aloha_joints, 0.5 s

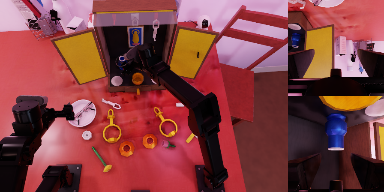R joints 30 130 107 -8 -15 -9, 521 67 150, 57 65 -51, -75 66 0, 55. L joints -1 44 50 -45 -1 0, 254 307 225, 77 1 -64, -1 100 1, 86. Camera -5 -4 861, 43 -2 -90, 0 -100 2
[-0.012, 0.775, 0.872, -0.788, -0.015, -0.002, 0.98, 0.531, 2.273, 1.870, -0.145, -0.254, -0.155, 0.63]

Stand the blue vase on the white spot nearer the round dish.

[-0.012, 0.775, 0.872, -0.788, -0.015, -0.002, 0.98, 0.550, 2.408, 1.976, -0.114, -0.231, -0.137, 0.62]
